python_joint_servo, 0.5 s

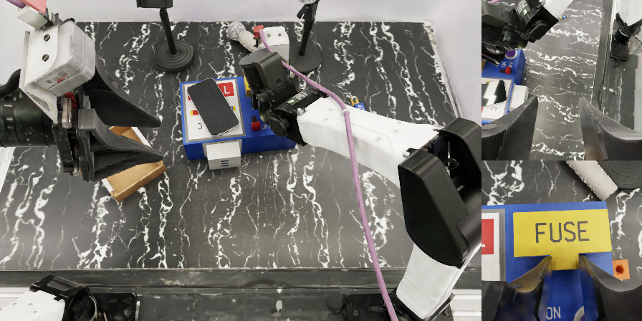R joints 36 112 77 -3 30 17, 454 -61 113, 84 0 -54, 5 -100 7, 29. L joints -18 63 85 -56 56 27, 186 106 381, 18 -93 -31, -98 -20 3, 42. Camera -2 1 717, 42 0 -91, 0 -100 0
right.servo_j([0.633, 1.953, 1.338, -0.057, 0.524, 0.303])
right.gripper.move(0.029)
left.servo_j([-0.317, 1.103, 1.488, -0.982, 0.981, 0.466])
left.gripper.move(0.042)

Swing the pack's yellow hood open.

right.servo_j([0.683, 1.888, 1.282, -0.174, 0.571, 0.381])
right.gripper.move(0.024)
